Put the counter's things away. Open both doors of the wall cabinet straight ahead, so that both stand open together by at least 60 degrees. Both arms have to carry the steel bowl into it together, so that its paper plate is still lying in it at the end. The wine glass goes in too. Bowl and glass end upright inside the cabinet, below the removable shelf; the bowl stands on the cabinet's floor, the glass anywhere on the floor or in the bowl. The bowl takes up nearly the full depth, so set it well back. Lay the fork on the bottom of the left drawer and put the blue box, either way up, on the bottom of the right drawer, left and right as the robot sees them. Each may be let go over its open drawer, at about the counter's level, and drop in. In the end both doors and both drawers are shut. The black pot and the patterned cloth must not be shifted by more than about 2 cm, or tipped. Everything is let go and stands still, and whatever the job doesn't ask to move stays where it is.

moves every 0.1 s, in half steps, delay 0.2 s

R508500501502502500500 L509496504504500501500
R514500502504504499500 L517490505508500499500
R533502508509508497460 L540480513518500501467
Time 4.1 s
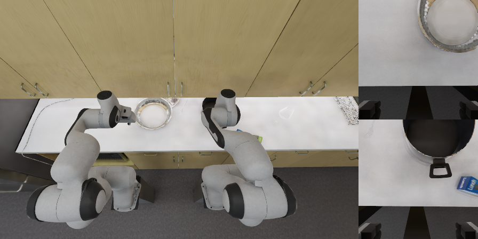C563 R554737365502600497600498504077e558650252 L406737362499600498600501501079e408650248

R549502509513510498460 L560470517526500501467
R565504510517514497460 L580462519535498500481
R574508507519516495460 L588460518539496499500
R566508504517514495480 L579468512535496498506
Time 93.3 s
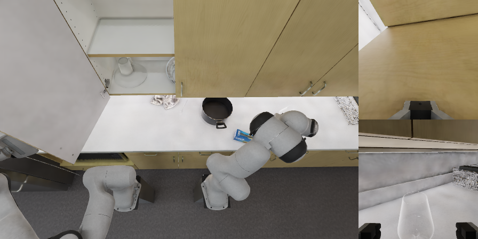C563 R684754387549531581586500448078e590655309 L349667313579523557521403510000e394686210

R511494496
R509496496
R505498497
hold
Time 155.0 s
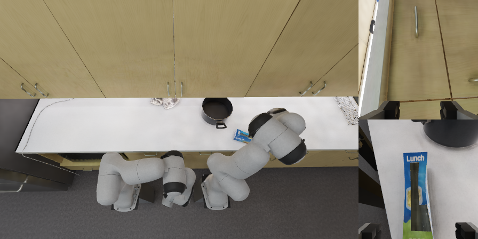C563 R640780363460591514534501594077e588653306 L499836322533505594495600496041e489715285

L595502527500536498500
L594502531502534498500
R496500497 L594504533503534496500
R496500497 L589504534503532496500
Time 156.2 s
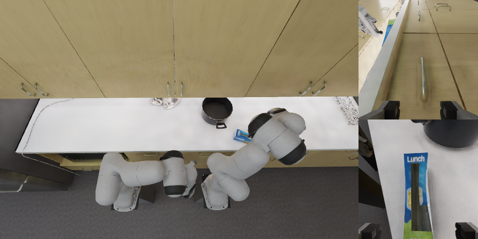C563 R640780363460591514534500594077e587653306 L531835332568501573499600500041e489715284

L520514516500508500500
L521514518500508498500
L521514518500508498500
L518514515
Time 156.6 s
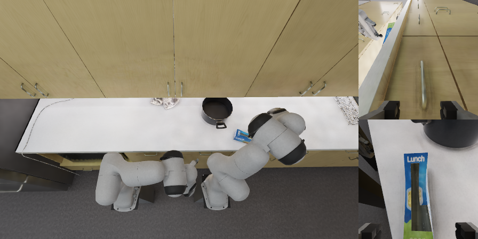C563 R640780363460591514534500594077e587653306 L534836333571500570499600500041e489716285

L512514512
L506514509
L505514507
L505512507
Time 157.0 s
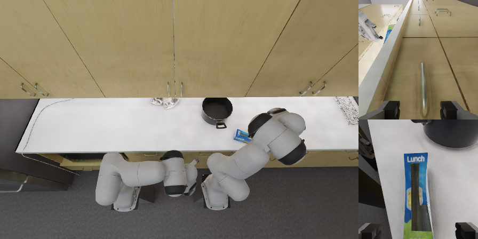C563 R640780363460591514534500594077e587653306 L536836334572499569500600501041e489716285

L503510507
L503508507
L502504502
hold
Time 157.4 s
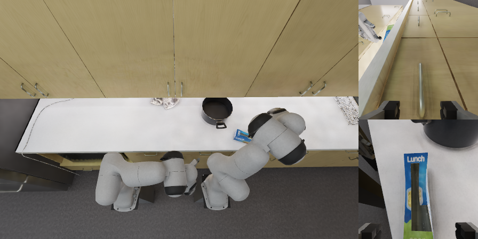C563 R640780363460591514534500594077e587653306 L536837335573500568500600501041e489717285

hold
hold
hold
hold
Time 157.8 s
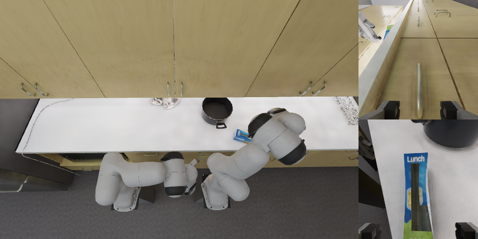C563 R640780363460591514534500594077e587653306 L536838335573500568500600500041e489718285

hold
R498506502 L501498506
R496512501 L504498511
R489528504502498502500 L510498522
R484542507 L516498533
R479558513504496503500 L523498543
R477570516504494501500 L526500549
R476574518502494500500 L524502549
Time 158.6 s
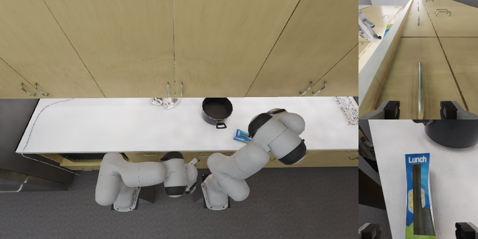C563 R638782362459590514534501594077e588653307 L538837338574500568500600501041e489718285

R478572518 L522504547
R482564519 L518506538
R485556518 L513508531
R487546514 L509510520
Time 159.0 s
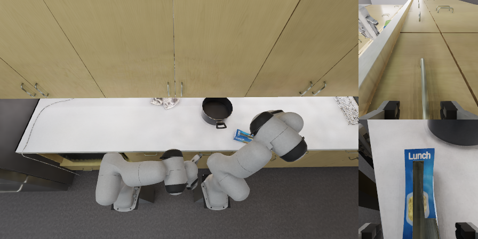C563 R634790363457589513532501595077e592656310 L541836344573500568500600500041e489719287

R490540512 L506510513
R494534513 L503508509
R494530511 L501508506
R496524511 L501506506500498500488
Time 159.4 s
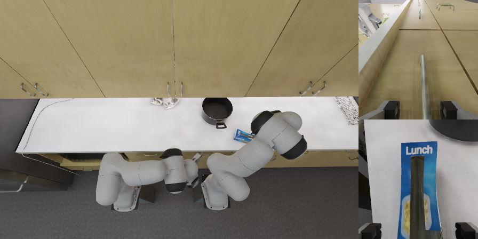C563 R632796364456589513532502595077e594658313 L543837347573500568500600500041e489719289

R498518510 L501506506500498500488e501506496
R500516510 L501504506500498500493e501506496
R501514508 L499504504
R501514508
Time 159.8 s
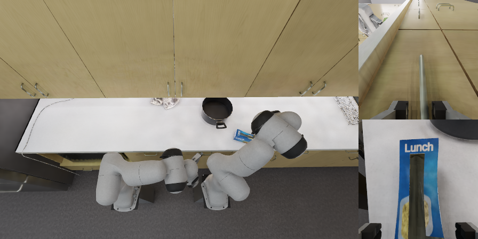C563 R632797365456589513532502595077e595659313 L543837347573500568500600500025e489720289

R501514508 L498500500500500500505
R501512508
R499508506
R501504504
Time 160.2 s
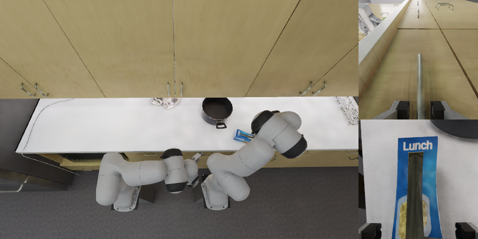C563 R632798365457589514532501595077e595659314 L543838348573500568500600500021e489720289

hold
hold
R504498501
hold
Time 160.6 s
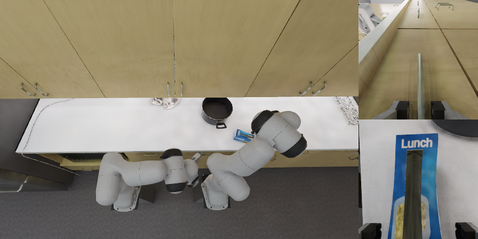C563 R631799366458590514531500595077e596660314 L543838348573500568500600500021e489720289

hold
L498500500500498500494
L498500500500498500494
L498500500500500500495
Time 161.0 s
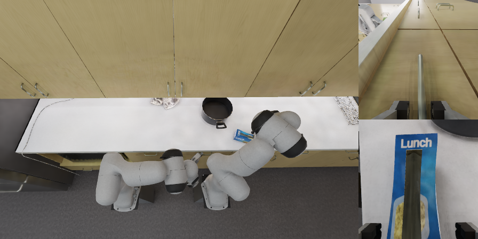C563 R632799366458590514531500595077e596660314 L543838347573500568500600500021e489720288

L498498500500500500505
hold
hold
hold
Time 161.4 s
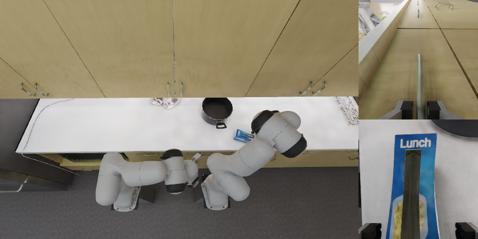C563 R632799366458590514531500595077e596660314 L543838347573500568500600500013e489721288

R500500498500500500460
R500500498500500500460
R500500498500500500460
R498500498500500500460
R498500498500500500460
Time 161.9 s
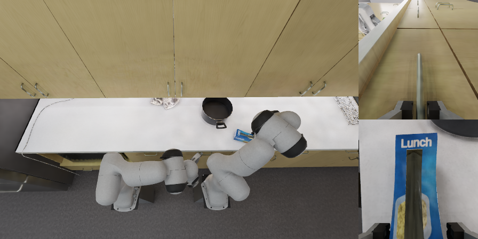C563 R632799366458590514532500595058e596660314 L543838347573500568500600500013e489721288

R498500498500500500460
R498500498 L502496500500500498495
R498500498 L502496500500500498495
R498500498
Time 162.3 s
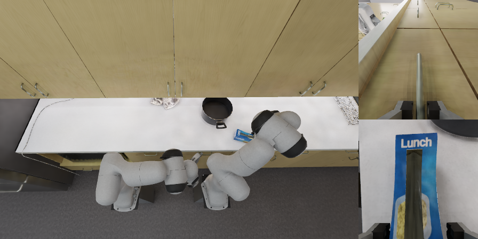C563 R632799366458590514532500595058e596660314 L543838347573500568500600500012e489721288

R498500498 L498492498
R498500498 L498492498
R498500498 L498492498
R498500498 L499492492502500500492
R498500498 L499492486502502500492
R498500498 L500492467502504500492
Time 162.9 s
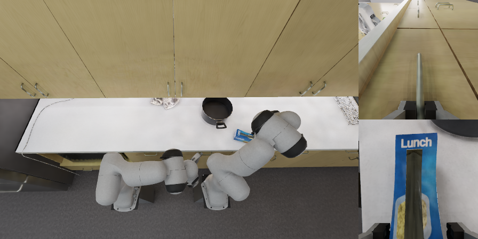C563 R632799366458590514532500595058e596660314 L543838347573500568500600500008e489721288

R498500498 L501492451502506500492
R498500498 L501490427502510500492
R498500498 L500492409502514500493
R498500498 L503490395502516500493
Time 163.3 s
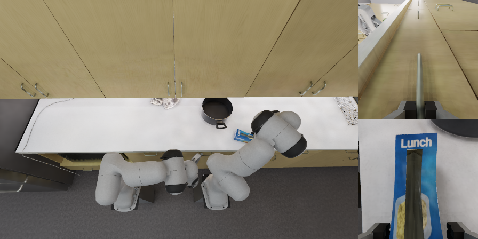C563 R632799366458590514532500595058e596660314 L543838346574500568500600500008e489720287

R498500498 L502490391500516500493
R498500498 L502490389500516500493
R498500498 L501490392500516500493
R498500498 L502490397500516500493
